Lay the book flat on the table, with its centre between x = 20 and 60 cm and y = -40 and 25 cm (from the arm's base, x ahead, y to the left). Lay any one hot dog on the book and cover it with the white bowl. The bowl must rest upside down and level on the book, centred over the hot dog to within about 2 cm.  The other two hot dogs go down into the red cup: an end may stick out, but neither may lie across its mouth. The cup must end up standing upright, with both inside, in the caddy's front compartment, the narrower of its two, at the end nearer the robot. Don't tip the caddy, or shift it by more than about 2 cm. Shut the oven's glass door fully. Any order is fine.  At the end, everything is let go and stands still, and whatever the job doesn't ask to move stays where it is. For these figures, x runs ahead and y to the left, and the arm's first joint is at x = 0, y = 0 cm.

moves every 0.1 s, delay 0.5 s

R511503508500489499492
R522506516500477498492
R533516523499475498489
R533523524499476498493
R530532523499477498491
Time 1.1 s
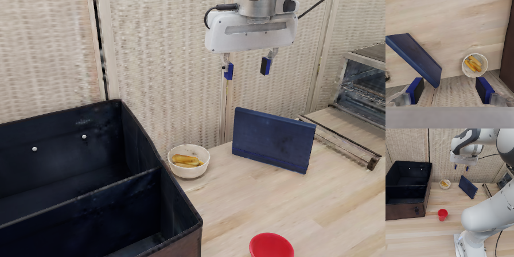C529 R531569431497600504593501537080e595467339

R530537523499477499494
R524539519499481500500
R518539514499485500500
R508534507499489500500
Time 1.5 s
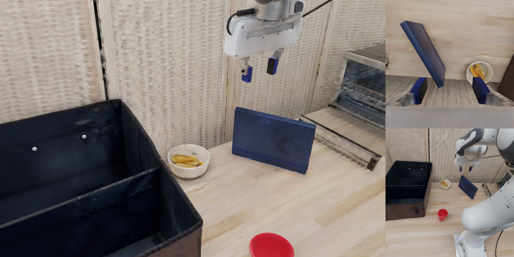C529 R542575438499600502575499566067e594468343

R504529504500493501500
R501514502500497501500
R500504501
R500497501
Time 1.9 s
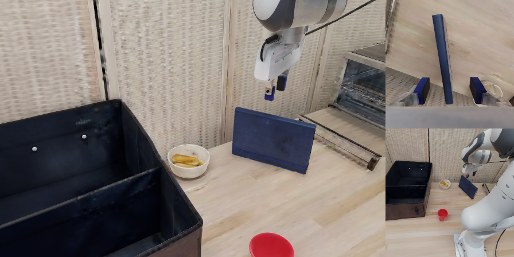C529 R553591446500600500553500585062e589470353

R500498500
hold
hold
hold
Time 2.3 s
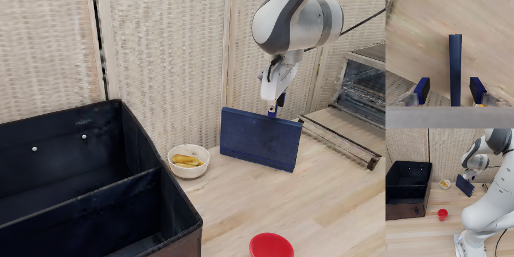C529 R554598447500600500547500588062e586472359

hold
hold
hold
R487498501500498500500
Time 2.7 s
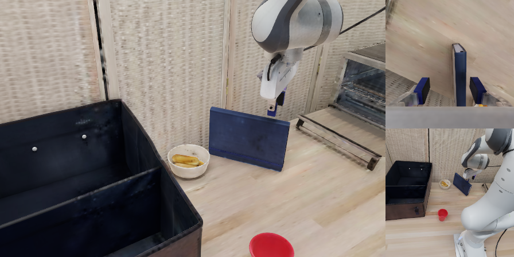C529 R554598447500600500547500588062e586472359

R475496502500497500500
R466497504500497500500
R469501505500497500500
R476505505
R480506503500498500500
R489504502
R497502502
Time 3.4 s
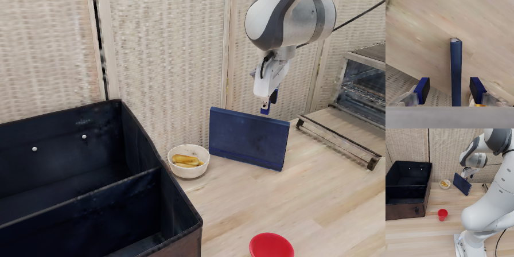C529 R545596447500600500544500590062e584472360

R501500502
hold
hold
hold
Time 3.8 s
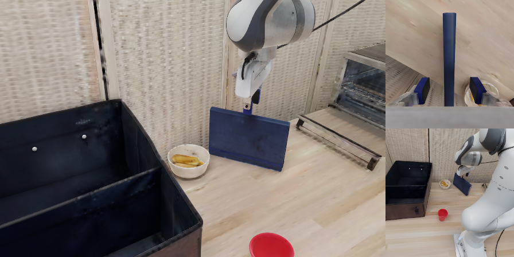C529 R537598448500600500541500591062e581474362

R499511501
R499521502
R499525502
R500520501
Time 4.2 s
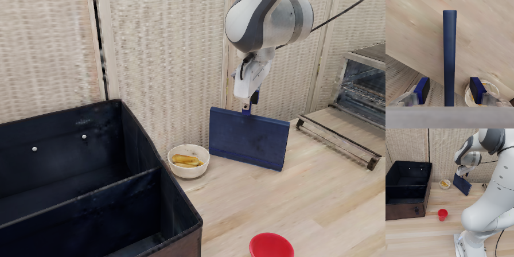C529 R538598449500600500542500591062e579474364

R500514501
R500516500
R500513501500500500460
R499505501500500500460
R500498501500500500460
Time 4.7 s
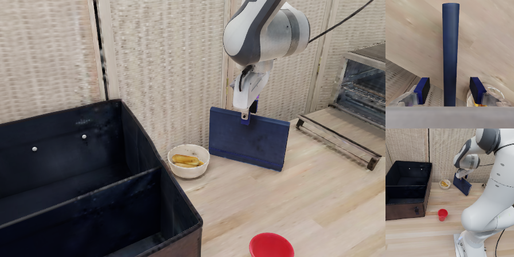C529 R538606449500600500541500591062e577477367

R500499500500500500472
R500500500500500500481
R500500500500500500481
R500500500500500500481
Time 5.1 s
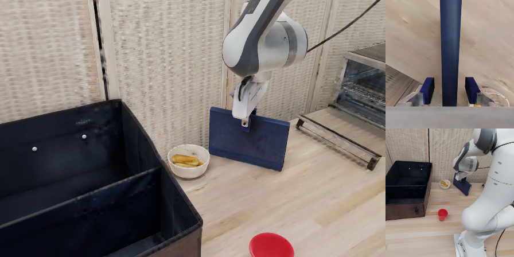C529 R538611449500600500541500591028e575478370

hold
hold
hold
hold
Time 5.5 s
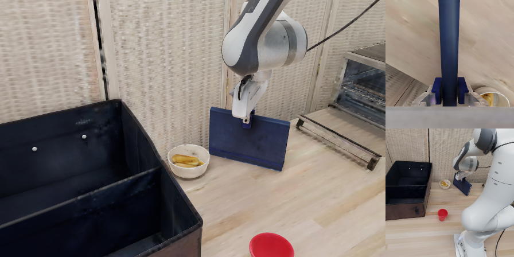C529 R538610449500600500541500591020e576478369

R500488499
R500476499499500500490
R503457490491501504490
R507449481483502508490
R512461465475502513490
R514477454471502515490
R515508448470502515490
R515524453471502515490
R510541467477502512490
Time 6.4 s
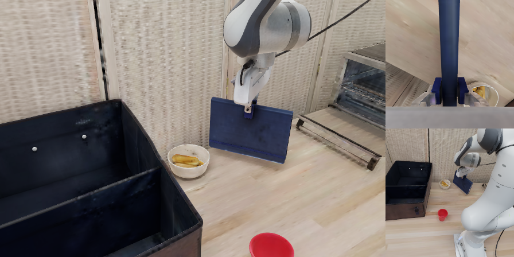C529 R539596445494599488543513590020e581474364

R504548481483502509490
R499537496491501505490
R498523501494500504490
R499509506496500503490
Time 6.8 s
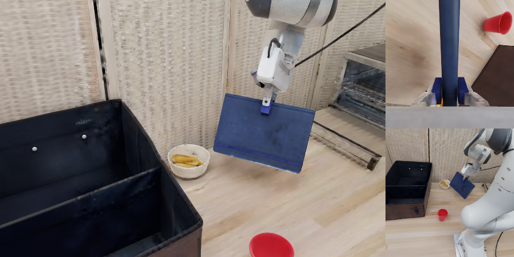C529 R545595424474582450538557573020e585474364

R500507505495501503490
R501510504495500503490
R500510504496500503490
R500508504496500503490
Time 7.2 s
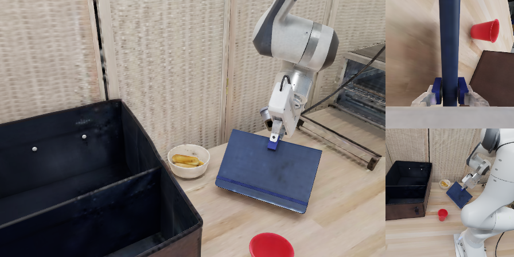C529 R547612418467571437534571562020e581480377

R500508504496500503490
R500505503497500502490
R499501502
R498496501
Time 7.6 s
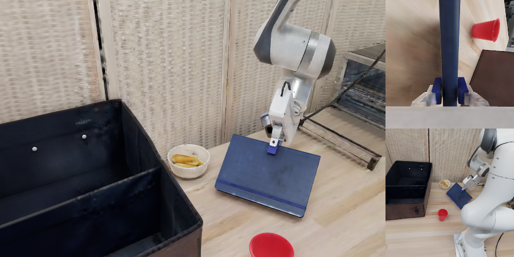C529 R548617420464565433531576557020e580486384

R498497500
hold
hold
hold
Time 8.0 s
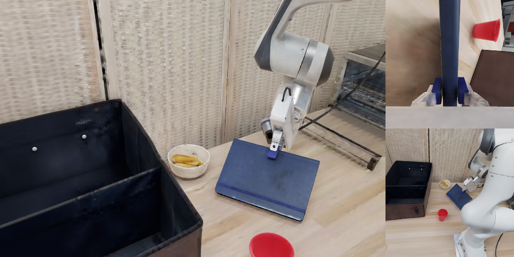C529 R548619421462562431529579555020e579489388

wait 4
R502504502500500500507
R503508505
R503511507500500500514
R503512507500500500514
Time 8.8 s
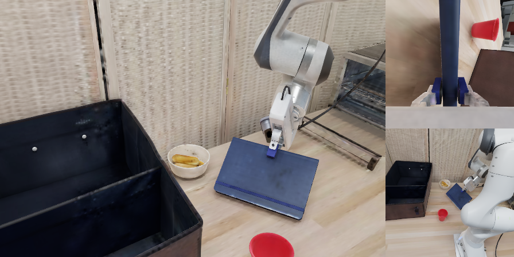C529 R548618421462562431529579554020e579489388

R503512506500500500525
R503512506500500500517
R504512506500500500525
R504512507500500500517
R504511507500499500523
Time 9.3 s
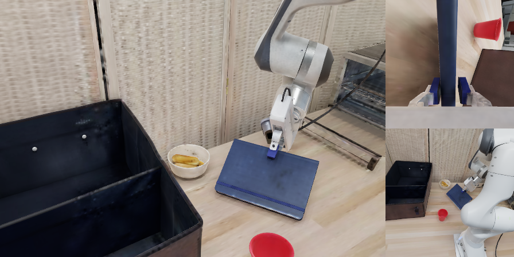C529 R549621423462561431529579554029e579491390

R504510509501499500515
R508504514500499500507
R511498519
R510483516
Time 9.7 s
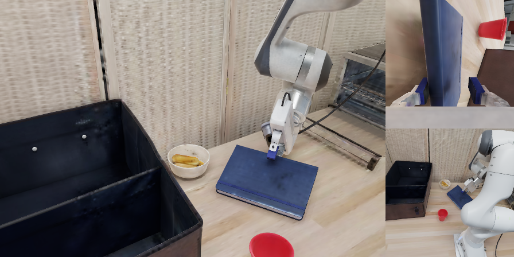C529 R550625425462561431530579554066e579494393

R506473509
R493473503505497492491
R484480502509494485491
R460493500516492479485
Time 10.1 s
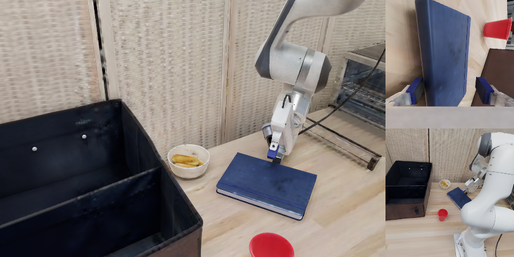C529 R553626431462561431529579554080e579496395

R446501500519491478490
R440505501522492482487
R442505502522493486491
R445507506524494491487
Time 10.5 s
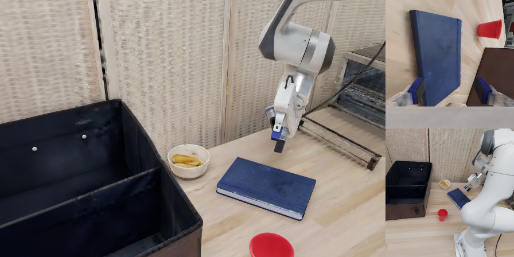C529 R552616434467566432533575557074e579492391

R444508505524494494491
R445512504523494499490
R450515504522494501494
R465519505518495504500
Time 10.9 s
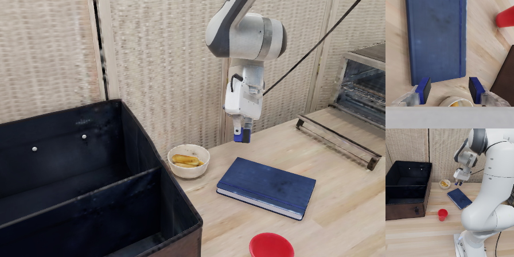C529 R529615435496587451542546578057e568487380

R475521503516495505500
R492514503508497504500
R499506502503499501500
R500499502
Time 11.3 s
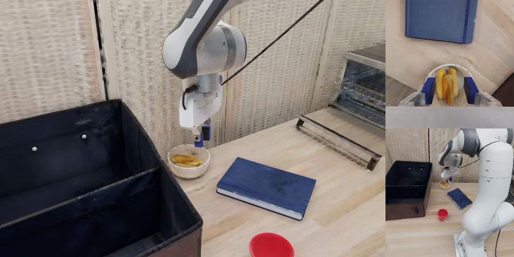C529 R505617436504598483537515592043e559487373

hold
R500503499
R500503500
hold
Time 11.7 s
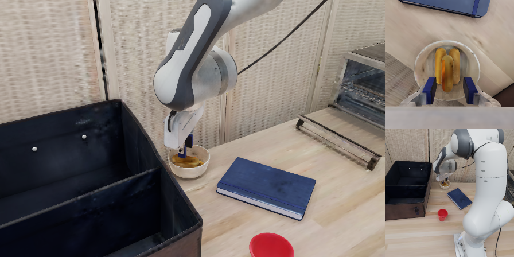C529 R497623437500600500532500595041e553490372

hold
hold
hold
R500509500
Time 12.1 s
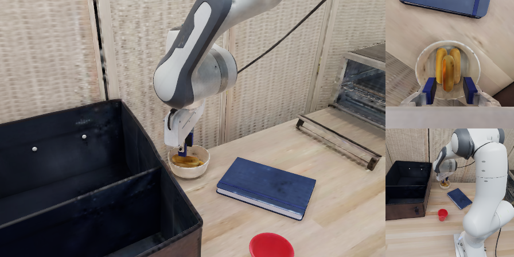C529 R497623438500600500532500595041e554490372

R500518501
R500522501
R500517501
R499510500
R499508500
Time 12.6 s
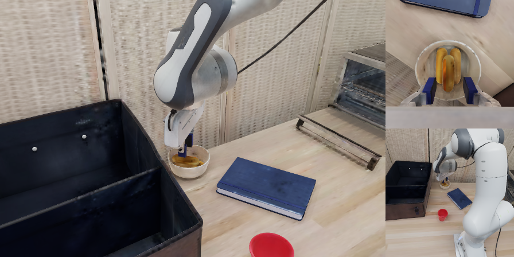C529 R497624438500600500531500595041e553491373

R499506500500500500495
R500502500500500500495
R500501499500500500492
R500501499500500500492
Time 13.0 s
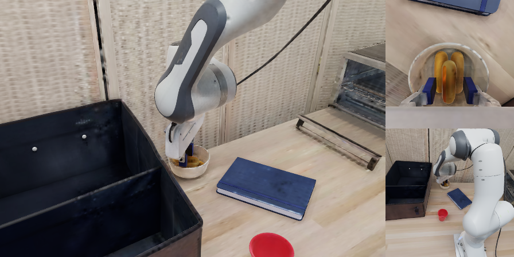C529 R497631438500600500531500595041e550495375

R501501498499500500492
R501501498499500500492
R501502498499500500492
R501502498500500500492
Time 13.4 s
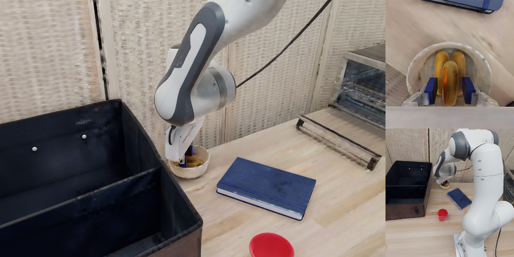C529 R497632438500600500531500595036e550496376

R500502498500500500492
R500502498500500500492
R500502498499500500495
R501502498499500500495
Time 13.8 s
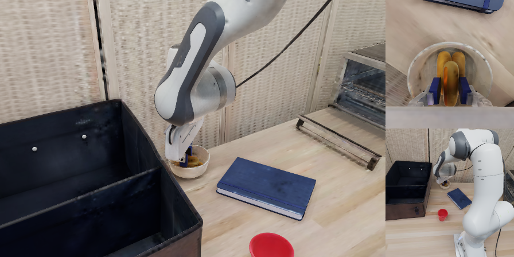C529 R497632439500600500531500595023e550496376

R501502498499500500506
R500502498
R500502498
R501502498
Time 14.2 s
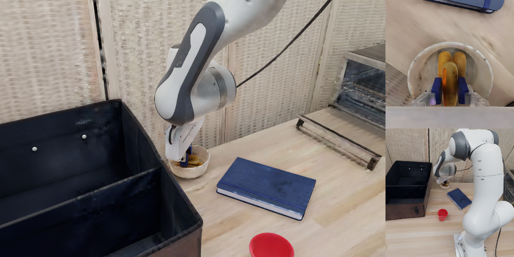C529 R497632439500600501531500595021e550496376

R501502498
R501502498
R500502498
R501502498
R501490498
R501479498
R502458498
R505446498500501499500
R514441494500503499500
R520441491
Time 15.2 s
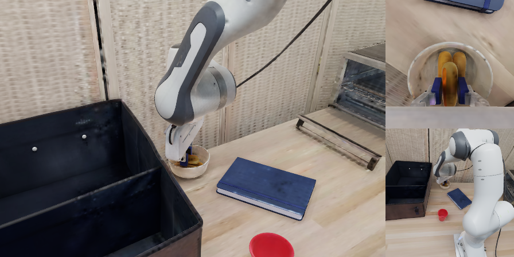C529 R497632438500600500531500595021e552494375

R532447486501503500500
R540451484500504500500
R551468479500505499500
R556479478500505499500
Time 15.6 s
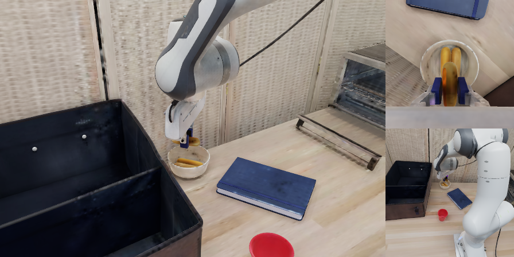C529 R498615438499600500532501595021e558486369

R558501477501504500500
R556514477501504501500
R549534481501504501500
R542543484501504500500
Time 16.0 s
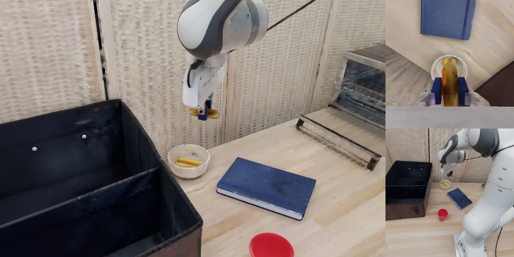C529 R513593432500600499538501593021e576473356

R529553489500503500500
R521558492500502500500
R510556498
R504551499501501501500
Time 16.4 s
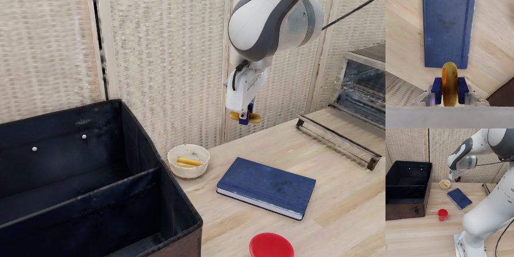C529 R536598422500600500544500590021e586469350

R499534501
R499522502
R500510502
R499507500
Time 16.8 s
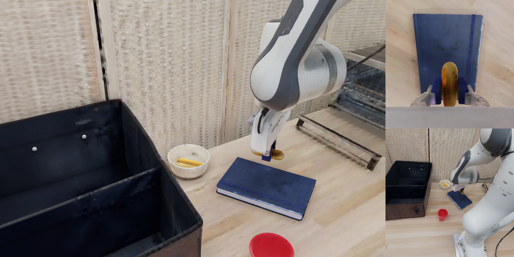C529 R547621418501600500546500589021e579473359

R499504500
hold
hold
hold
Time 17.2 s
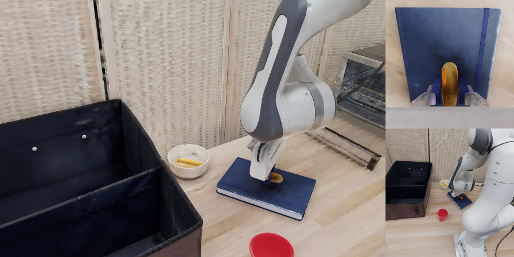C529 R546631418500600500547500588021e570479369

hold
hold
R501499500500501500515
R501500500500501500515
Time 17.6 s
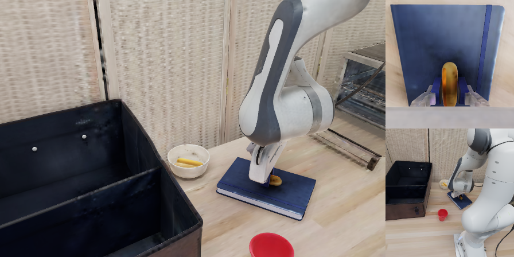C529 R546633418500600500547500588021e569481370

R501500500500500500510
hold
hold
hold
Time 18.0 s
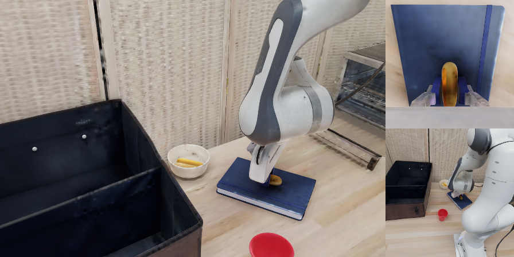C529 R546633418500600500547500588026e569480370

R500489500500500500508
R499478500500500500508
R487472504501498502508
R475475508502496505505
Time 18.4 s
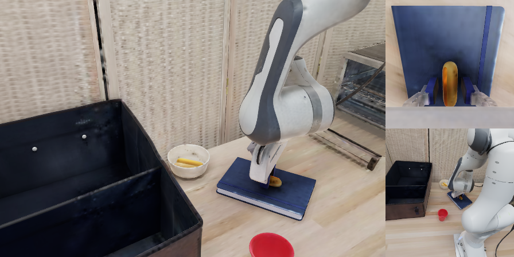C529 R546633418500600500547500588036e570480369

R458486516502496506505
R448492520502495507500
R441497524502494508500
R443502523502495508500
R449504523503496507500
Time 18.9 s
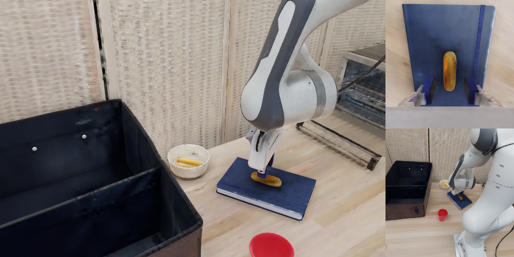C529 R541623420496600503545500589047e573477365

R451504520503495506500
R462507514502495506500
R472510512502496506500
R489508508501498503500
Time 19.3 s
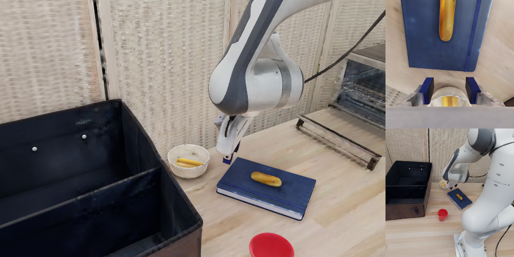C529 R522620428486599505538501592049e570479367

R496504502
hold
hold
hold
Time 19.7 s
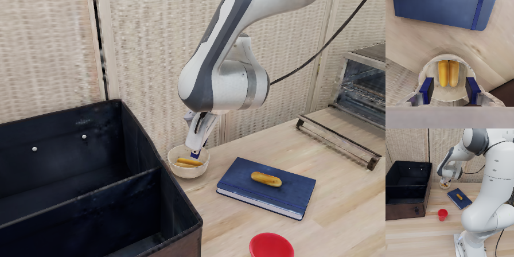C529 R504621435477597508532500595049e564485374

hold
hold
hold
hold
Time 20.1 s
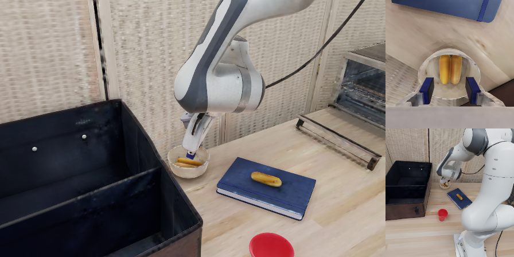C529 R502623437475597508531500595049e564487376

hold
R498509501
R497519501
R496524502
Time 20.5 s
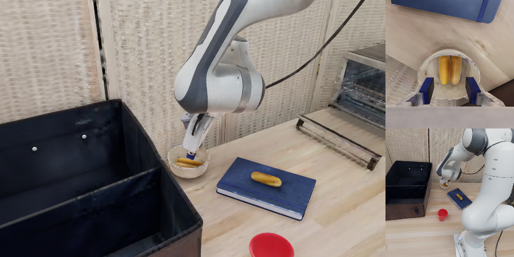C529 R502623436475597508531500595049e563488377

R497522502
R498513502
R499509501
R499508501
R499508501
R500507501
